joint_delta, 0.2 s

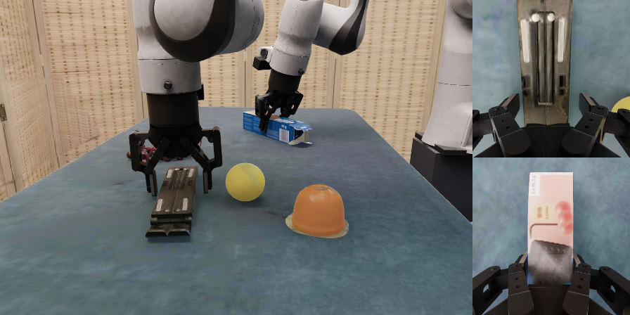R joints -17 14 4 -148 -81 166 74, 431 -319 30, 20 -28 -94, -80 -60 1, 47. L joints -8 34 -5 -114 4 147 21, 583 104 16, -2 -1 -100, -99 -14 3, 74. Camera 447 668 241, 8 -95 -29, -100 -8 -1

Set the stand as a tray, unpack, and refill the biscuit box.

R500500500500500500500483 L494500507495509518494460
